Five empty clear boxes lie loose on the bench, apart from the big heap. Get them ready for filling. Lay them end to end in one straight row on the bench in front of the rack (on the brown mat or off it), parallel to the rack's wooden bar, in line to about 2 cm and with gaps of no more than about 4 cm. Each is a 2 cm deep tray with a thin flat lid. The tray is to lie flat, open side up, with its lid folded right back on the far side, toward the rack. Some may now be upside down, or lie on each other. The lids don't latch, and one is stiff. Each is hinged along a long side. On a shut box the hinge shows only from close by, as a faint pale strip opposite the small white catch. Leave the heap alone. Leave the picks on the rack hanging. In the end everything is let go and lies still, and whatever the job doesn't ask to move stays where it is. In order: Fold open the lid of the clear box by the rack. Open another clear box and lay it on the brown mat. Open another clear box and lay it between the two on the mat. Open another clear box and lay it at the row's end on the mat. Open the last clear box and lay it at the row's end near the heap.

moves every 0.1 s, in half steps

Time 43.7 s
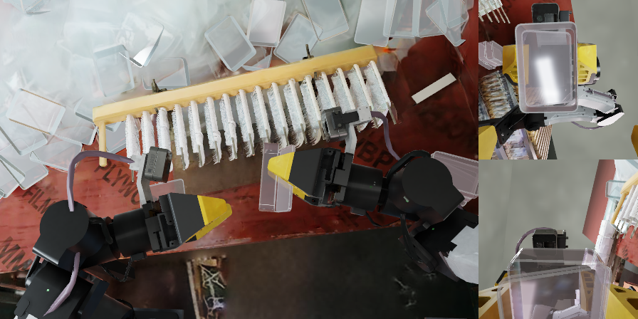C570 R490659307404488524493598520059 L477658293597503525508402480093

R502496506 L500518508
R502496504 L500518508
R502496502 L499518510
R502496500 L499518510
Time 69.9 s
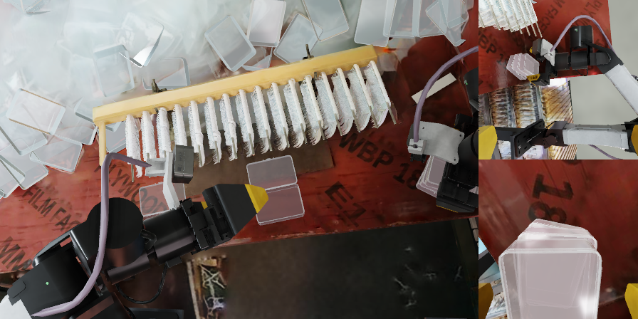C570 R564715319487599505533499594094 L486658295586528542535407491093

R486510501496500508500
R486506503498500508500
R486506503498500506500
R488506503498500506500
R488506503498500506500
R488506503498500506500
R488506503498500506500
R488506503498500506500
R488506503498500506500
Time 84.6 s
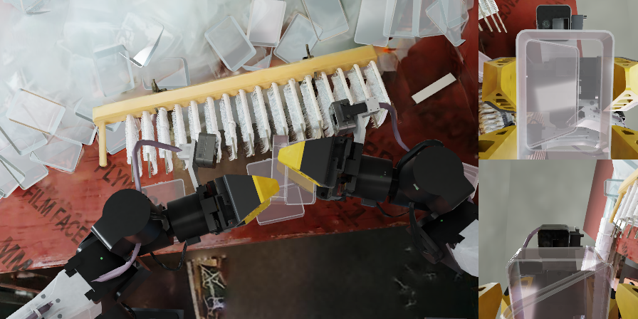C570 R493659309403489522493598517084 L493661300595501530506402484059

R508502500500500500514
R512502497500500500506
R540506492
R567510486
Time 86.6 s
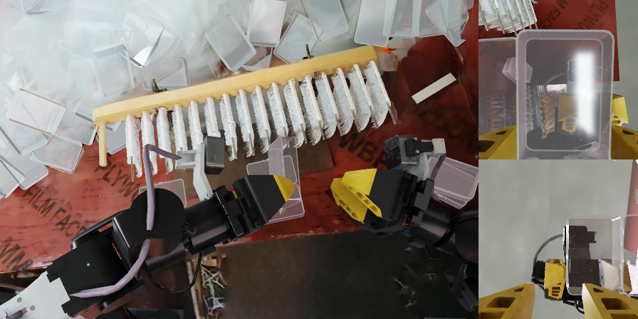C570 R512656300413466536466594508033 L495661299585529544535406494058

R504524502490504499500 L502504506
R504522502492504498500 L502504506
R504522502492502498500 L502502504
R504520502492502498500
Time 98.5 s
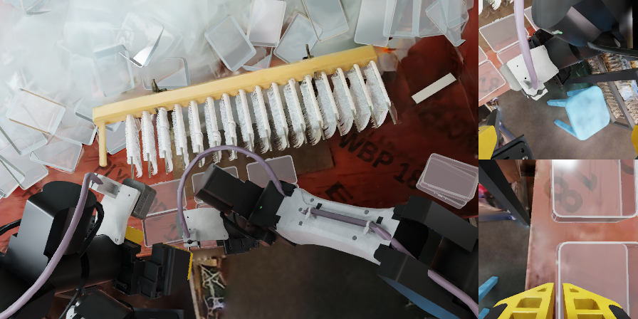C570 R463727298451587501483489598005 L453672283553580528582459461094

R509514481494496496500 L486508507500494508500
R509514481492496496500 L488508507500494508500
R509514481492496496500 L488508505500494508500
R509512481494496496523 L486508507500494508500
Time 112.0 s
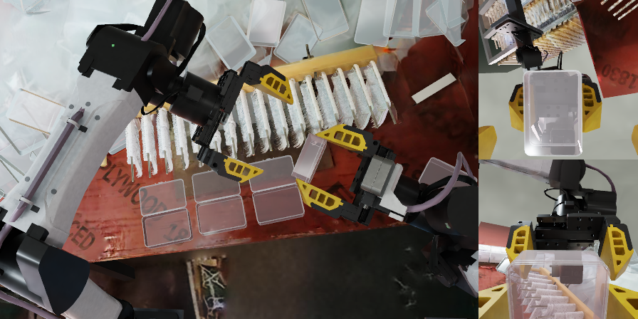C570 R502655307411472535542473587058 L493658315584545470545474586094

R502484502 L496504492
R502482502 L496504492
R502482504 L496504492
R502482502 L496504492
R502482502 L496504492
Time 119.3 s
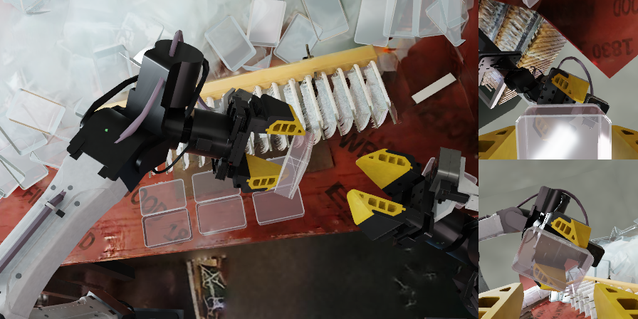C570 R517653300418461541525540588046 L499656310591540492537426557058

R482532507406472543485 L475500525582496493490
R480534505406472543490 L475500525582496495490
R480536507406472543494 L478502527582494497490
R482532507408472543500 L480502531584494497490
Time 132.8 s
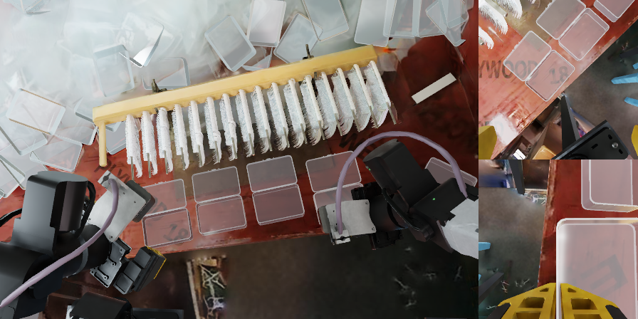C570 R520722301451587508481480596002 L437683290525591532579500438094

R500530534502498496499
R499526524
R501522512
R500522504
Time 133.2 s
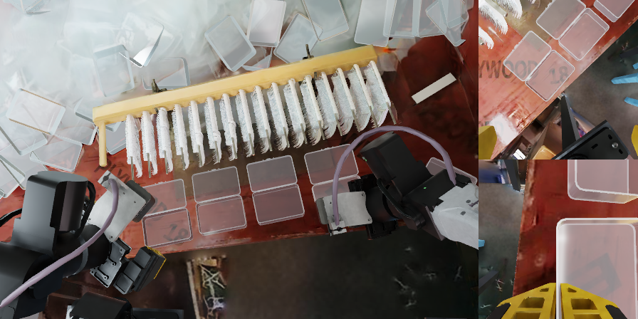C570 R520726306451587509481479596002 L437683290525591532579500438094

R502518498
R504518494
R506516492496498496514
R505516490496498496507
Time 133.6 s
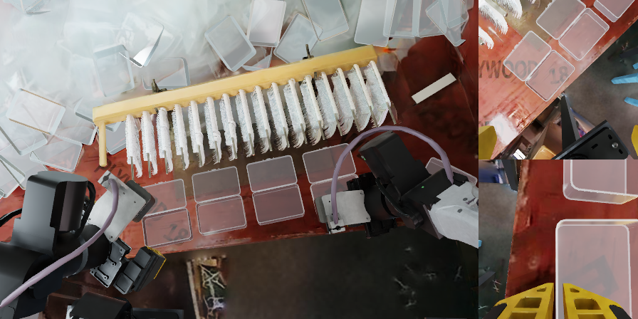C570 R519727306451587510480478596008 L437683290525591532579500438094

R505514490
R505512490
R505512490
R505512490
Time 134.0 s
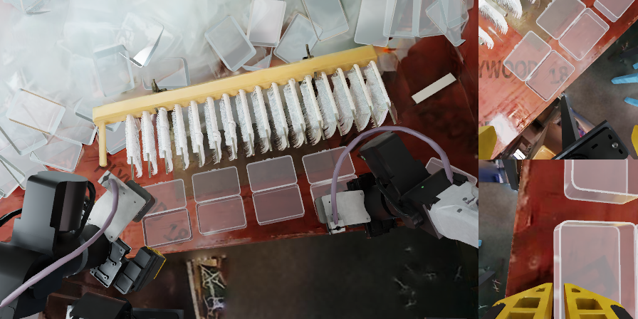C570 R519727306451587510480478595007 L437683290525591532579500438094

R505514490
R505512490496500496524
R505510490496500496524
R506508492498500498513
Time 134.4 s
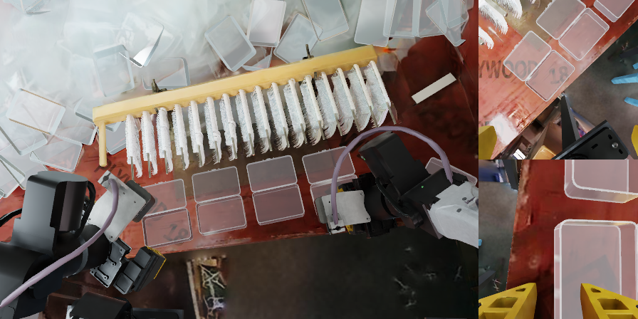C570 R519727306451587510480478595030 L437683290525591532579500438094

R504506492
R500484496504500502500
R496462502510500507500
R515440509512508507507
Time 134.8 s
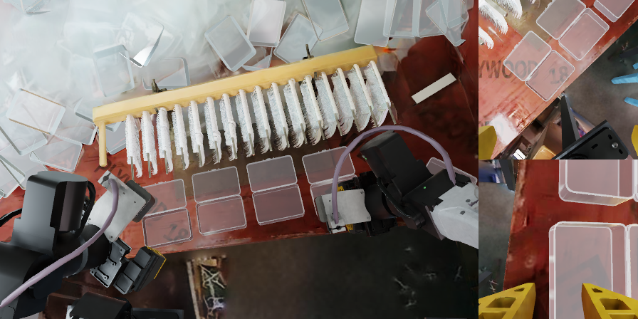C570 R519724307450586513481475595034 L437683290525591532579500438094

R535428512510518505507
R583446513494540494520
R617464515479558487517
R635474522471572482525
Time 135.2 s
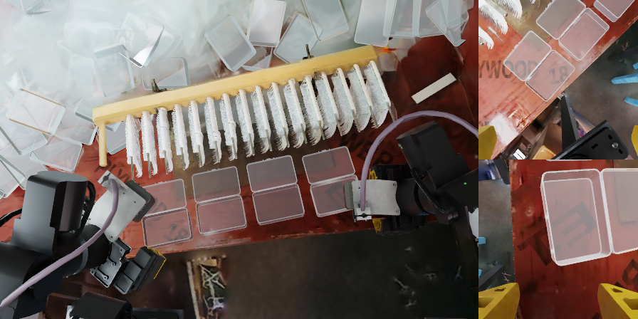C570 R534717307458589516500482598060 L437683290525591532579500438094

R638470528473578480517
R633466541475576479514
R627464547477572481507
R601478552479558485500
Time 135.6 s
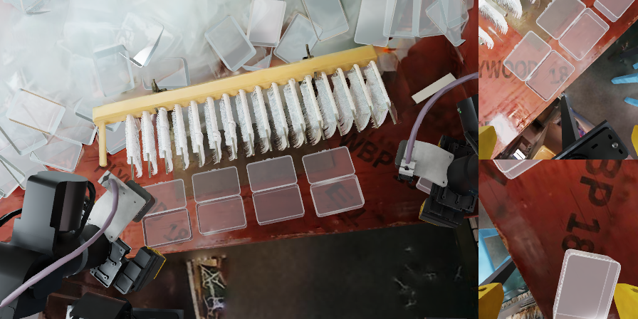C570 R554712312473595515533495594078 L437683290525591532579500438094

R577496548479548489500
R540522532484530493500
R515536517490518497500
R502530506496510498500
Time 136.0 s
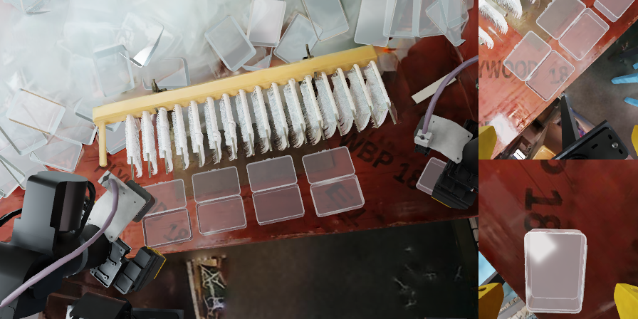C570 R563714320480597512550500587078 L437683290525591532579500438094

R500516498496508498500
R499512488494506498500
R499512488494506498500
R499512488494504500500
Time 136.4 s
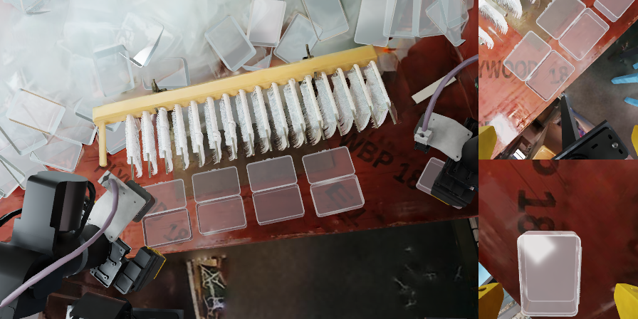C570 R563715320481597512551499586078 L437683290525591532579500438094

R499512488494504500500
R497512488494504500500
R497512488494504500500
R497512488494504500500
R497512488494504500500
R497512488494502500500
R500508492
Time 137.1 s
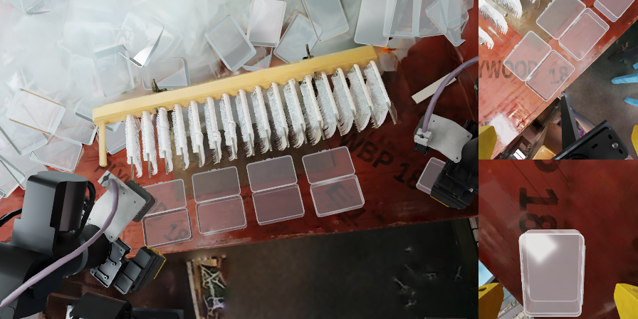C570 R564716319481598511552500585078 L437683290525591532579500438094

R500506494
R498504496
R498504496
R498504496
R500504496
R500504496
R498504496
R498504496
R498504496
R498504496
R498504496
R500504496
R500502496
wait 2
R496520498498500500513
R492540498498500500513
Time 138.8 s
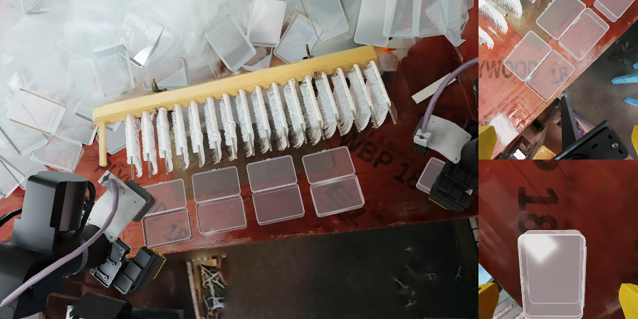C570 R563718320481598511553500585088 L437683290525591532579500438094

R488552497498500500509
R486554495
R488544499
R490536499
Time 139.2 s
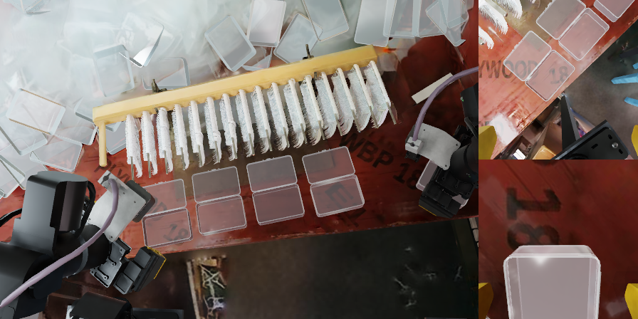C570 R562726320481598511553501585094 L437683290525591532579500438094

R494520498
R496508498
hold
hold
hold
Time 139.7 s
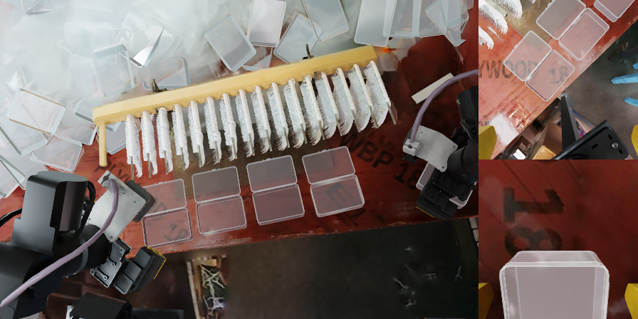C570 R561728319481598510553502585094 L437683290525591532579500438094

hold
hold
hold
hold
R500502500500500500460 L516496501501494490500
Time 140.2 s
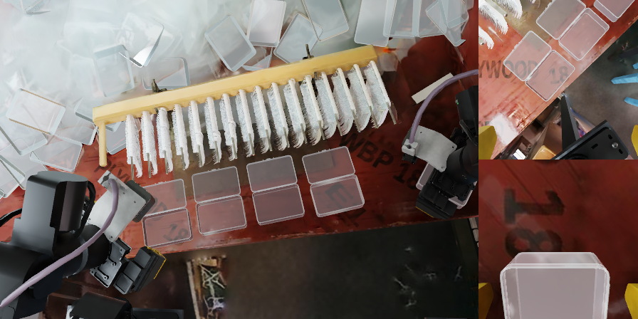C570 R561728320481598510552501585083 L437683290525591532579500439094

R500502500500500500460 L532492502501490478500
R500500498500500500473 L550486505500484464500
R500500498500500500487 L566486502497484452500
R500500498500500500487 L574486498491482446500
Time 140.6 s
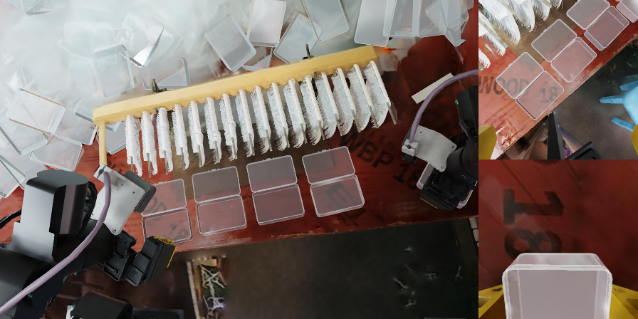C570 R561728320481598510553501585059 L443680293537584539583490445094

R500498498500500500488 L576490492483484443500
R501478490 L576490490479484441500
R503456484 L575488488477486441500
R495432474504504506490 L573486486473488441500
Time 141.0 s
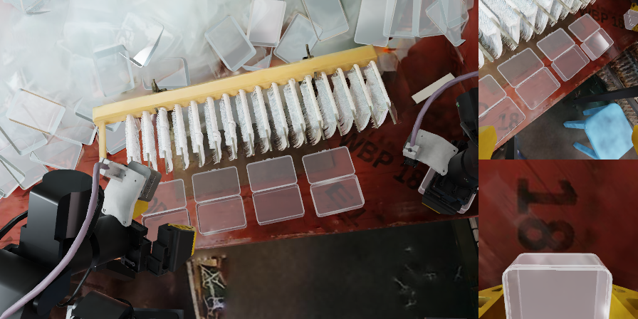C570 R561726316482598507553504585059 L454676295556572540580464452094

R487414477513510511490 L571484484471490444500
R458416472518520529490 L567484484469492444500
R434430458517530547490 L563482482469492444500
R403440453510538566490 L559482481467494444500
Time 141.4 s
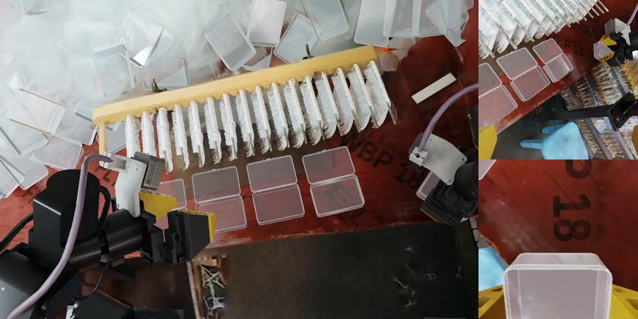C570 R556715311472594519560502580059 L464670296573556540569439460094

R386434464506544578490 L557480479465496446500
R374424475497544586490 L553480481461498448500
R375418477487544593490 L549480481461500448500
R379412479477538595490 L545482481459502448500
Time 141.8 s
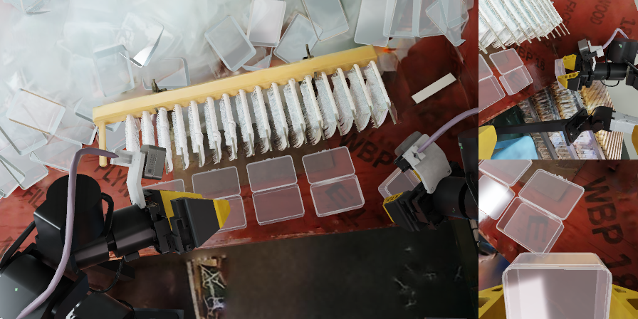C570 R538705310443574535570522567059 L472664297585536538549418469094

R384410476469534596490 L543482478459504450500
R392406476459526596490 L537488478459508456500
R400406476453518595490 L533490478462508460500
R411406477445510593490 L539502486466508470500
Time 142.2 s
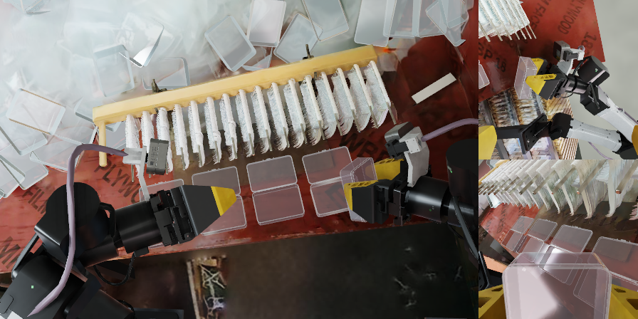C570 R519689310418540540557559557058 L478658296592518534526406479094

R419406479441504589490 L549510489471508480500
R425414480435498584490 L544522496477506491500
R431422484428494578490 L534530504482502499500
R439430489428492572490 L518528505490498501500
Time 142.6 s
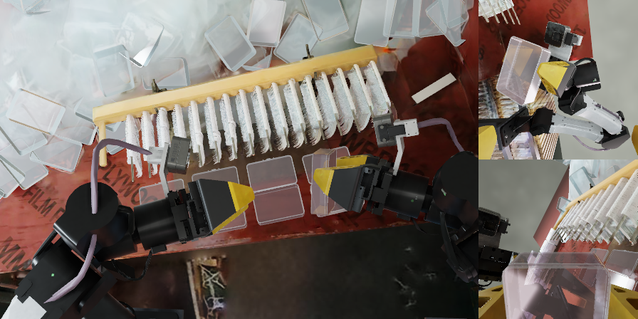C570 R506671309406504534520588544058 L484657295595514528518403486094

R448434497430492568490 L510522501494498500500
R458446502437492560490 L504520498
R467456510443494551490 L504518496
R483474513458498532490 L504518496
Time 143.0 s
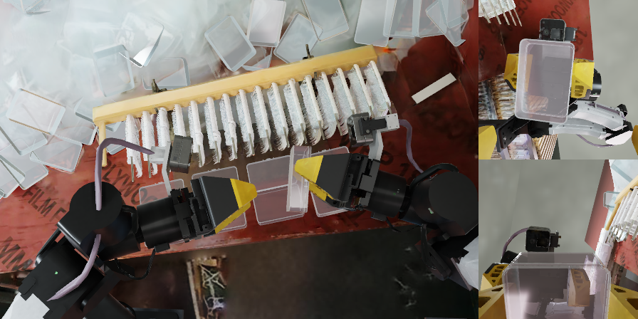C570 R498663307406483529488597519059 L485658296595514529518402488094

R495484514473500516490 L504518496
R501482512488504509490 L504518494
R501478510496504506490 L504518494
R501480510500504506490 L504518494
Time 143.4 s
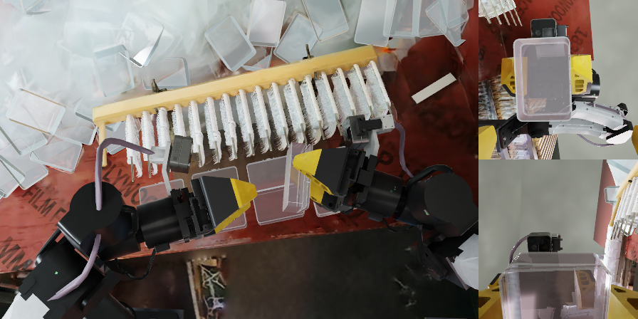C570 R497663308406483530485598509059 L485658296595514529518402488094

R500480508502504504490 L504518494
R500480508504504504490 L504518494
R500480508504502504490 L502514498
R500480506504502504490 L502506500
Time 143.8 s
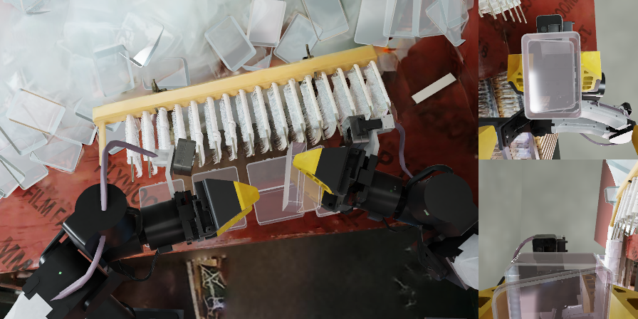C570 R497663308406483531484598508059 L485660296595515529519402489094

R500480506504502504490
R500480506506502504490
R500480506506502504490
R500480506506502504490
R500480506506502502490
R500480506506502502490
R500480506506502504490
R500480506506502504490
R500480506506502504490
R500480506506502502490
R500480506506502502490
R500480506506502504490
R500480506506502504490
R500480506506502504490
R500480506506502502490
R500480506506502502490
R500480506506502504490 L516506501498500498500
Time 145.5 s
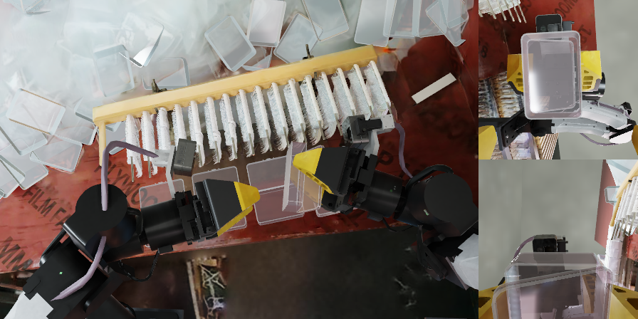C570 R497663308406482531484598508059 L486660295595514528518402488094

R500480506506502504490 L532514502494502496500
R500480506506502504490 L544520507492500496500
R500480506506502502490 L547526513488498501500
R500480506506502502490 L543516518492496500500
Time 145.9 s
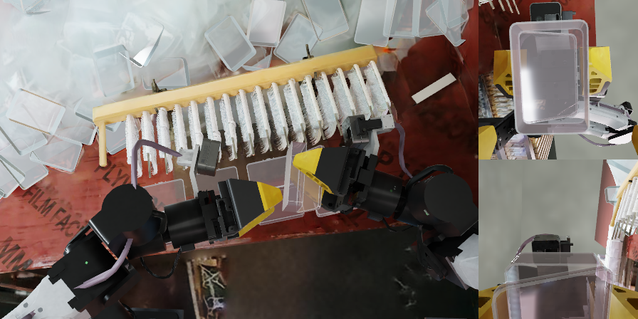C570 R497663308406482531484598508059 L493663296596514525516402491094

R500480506506502504490 L541508520494496502500
R500480506506502504490 L525496515
R500480506506502504490 L513488509
R500480506506502502490 L504472508504496494500
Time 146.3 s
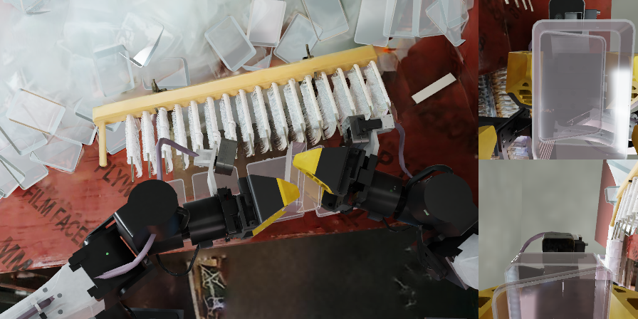C570 R497663308407482531484598508059 L497667297595517526519402494094

R500480506506502502490 L504470506504498494500
R500480506506502504490 L502474506504498496500
R500478506506502504490 L502476504
R500480506506502502490 L502476504
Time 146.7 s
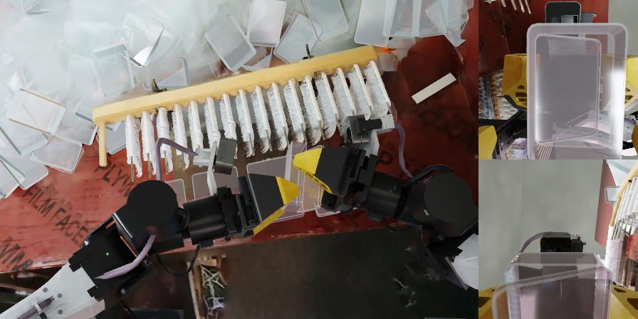C570 R497663308406482531484598508059 L497666297595517527519402494094

R500480506506502504490 L502474504
R500480506506502504490 L502476502
R500480506506502502490 L502476502
R500480506506502502490 L502476502
R500480506506502504490 L502476504
R502478506506502504490 L502476502
R500480506506502504490 L502478502
R500480506506502504490 L502480502
R500480506506502502490 L502480502
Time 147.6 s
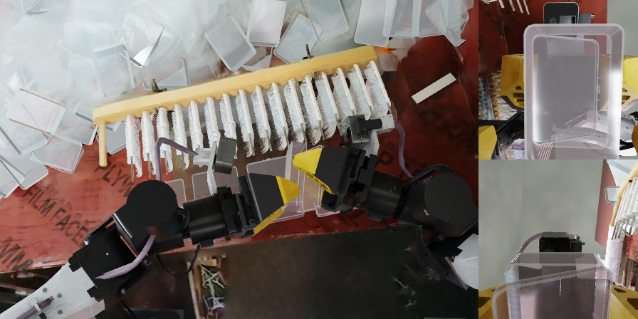C570 R497663308407482531484598508059 L497665298595516527518402494094

R500480506506502502490 L502480502
R500480506506502504490 L502484502
R502478506506502504490 L500492502
R500480506506502504490
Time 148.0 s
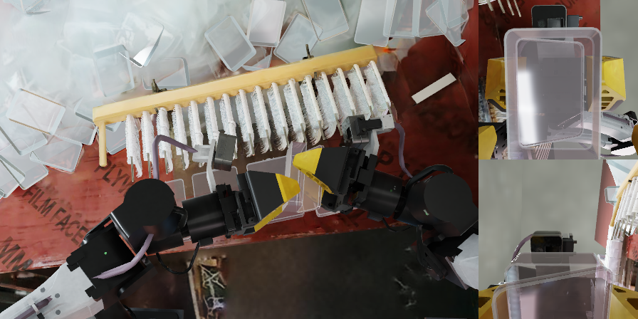C570 R497663308406482531484598508059 L498663298595514527517402492094

R500480506506502502490
R500480506506502502490
R502480506506502504490
R502478506506502504490
R500480506506502504490
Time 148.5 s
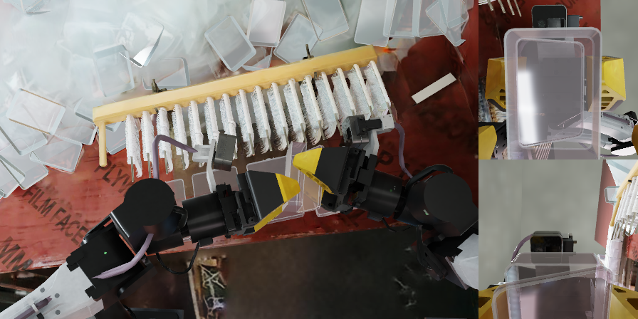C570 R497663308406482531484598508059 L498663298595515527517402493094

R500480506506502504490 L500506500500500500460
R502478506506502504490 L498512500500500500460
R502480506506504502490 L498514502500500500473
R500486506 L500508500502500498487
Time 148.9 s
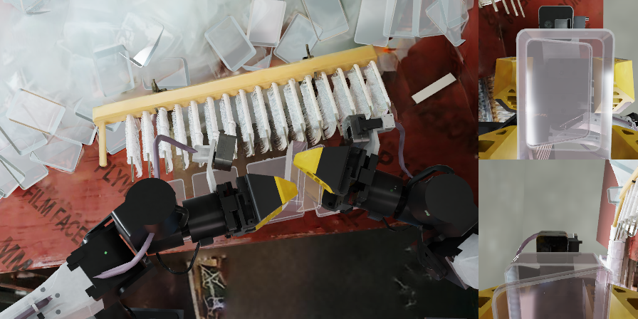C570 R498662308407481531483598509059 L498664298595516528518402493059

R500486506 L500508498502502498487
R500486506 L500508498502502498487
R500484506 L500508498
R500484506 L500508496
R500484506 L500508496
R500484506506502502514 L500508498
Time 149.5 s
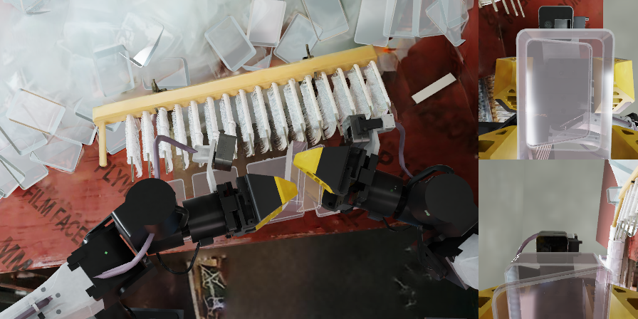C570 R498662308407481531483598508060 L498664298595515528518402493059

R500484506 L500508496
R502486506504502502526 L500510496
R502486504504502502517 L500516496
R506486504504502502514 L500516496
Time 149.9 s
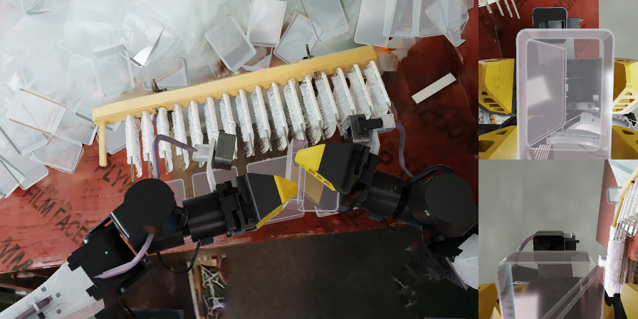C570 R498662308407481531483598508087 L498663298595514528516402492059

R512488501504502502507 L500516496
R538494494 L500516496
R561500483 L500516496
R581496473506502504492 L500514496498500504490
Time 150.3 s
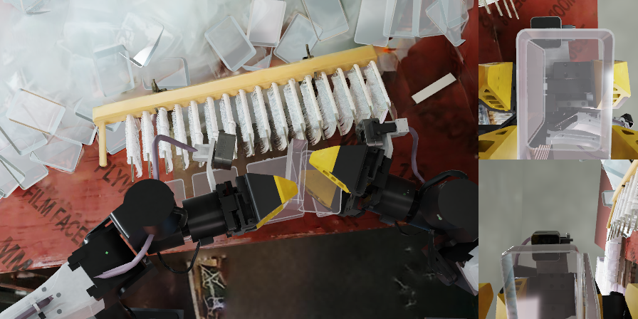C570 R504665307408482534484598507092 L498663298595513528516402492059

R582492465506498506492 L500506498500498506490
R558478467499502516460 L496492508501484516490
R534464470491506527460 L493478518504472528490
R517464481487506527466 L491456525509468524490
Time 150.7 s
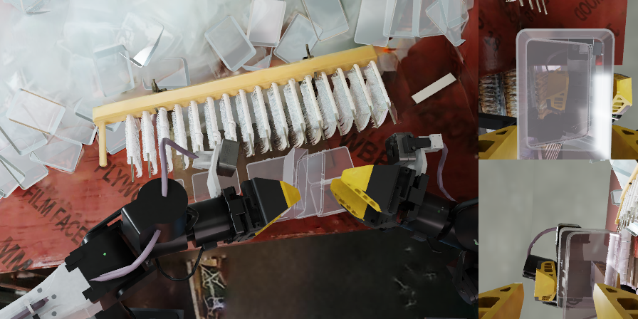C570 R512662302410475535476597507044 L497667297591528531530405499059

R512468493487510525484 L490446531517468515490
R510478503491510517493 L489466527513476509490
R510482505497508510500 L491480521510484505490
R510482507500508506500 L495482514508490502490
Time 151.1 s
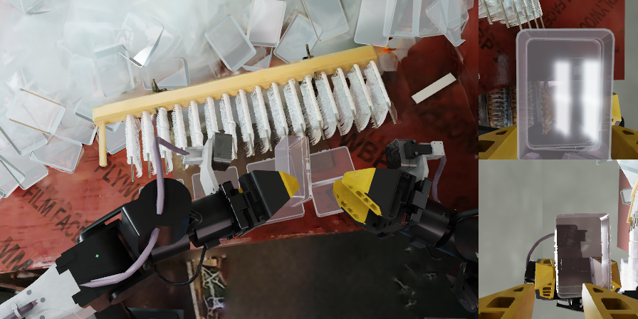C570 R513661301412471539469595501033 L496663300586531540535406498059

R508484504504506504500 L496482508506494500490
R508484502504504504500 L498482506506496500490
R506488502504504504500 L498482504506496500490
R506488502504504504500 L498482504506496500490
